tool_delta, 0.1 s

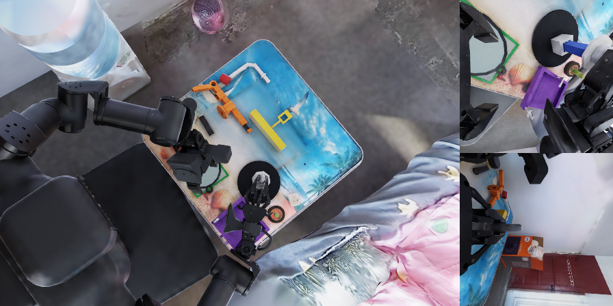R 95 1341 80, 25 -2 97, 97 0 -25, 14. L -72 1437 78, 31 76 -57, -36 -46 -81, 105. Camera 1497, 0 99 12, 100 0 0

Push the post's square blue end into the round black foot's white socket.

R499500500500499501518 L500500500
